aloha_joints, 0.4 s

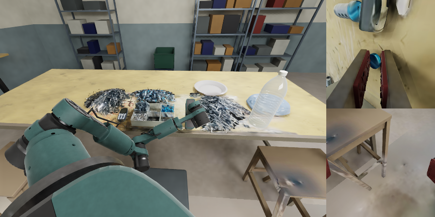R joints 118 -90 74 76 -9 -51 -158, 662 -409 -67, 81 -1 -58, -3 -100 -2, 86. L joints -117 -93 120 -92 26 102 28, 642 415 17, 47 40 -78, -59 -51 -62, 9. Base. Head 47 36. Camera 88 43 574, 55 59 -59, 72 -69 -1
[-2.044, -1.630, 2.099, -1.600, 0.447, 1.772, 0.489, 0.10, 2.053, -1.562, 1.297, 1.325, -0.166, -0.882, -2.751, 1.00, 0.000, 0.000, 0.000, 0.820, 0.626]

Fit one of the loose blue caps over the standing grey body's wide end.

[-2.116, -1.649, 2.035, -1.575, 0.350, 1.862, 0.544, 0.30, 2.053, -1.562, 1.297, 1.325, -0.166, -0.882, -2.751, 1.00, 0.000, 0.000, 0.000, 0.821, 0.626]
